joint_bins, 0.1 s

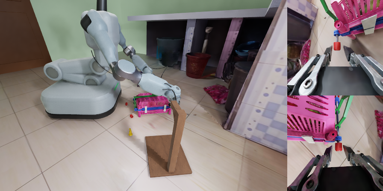R joints -25 60 -22 45 -16 25 -45, 573 -174 90, 25 55 -80, 90 17 40, 38. L joints 39 -55 36 -77 12 16 5, 527 77 91, 64 -39 -66, -75 -14 -64, 37. Camera 328 -1060 712, -2 87 -49, 100 3 0

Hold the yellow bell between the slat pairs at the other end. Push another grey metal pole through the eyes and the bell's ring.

123 119 130 142 130 124 127 49 139 134 122 119 122 130 113 46
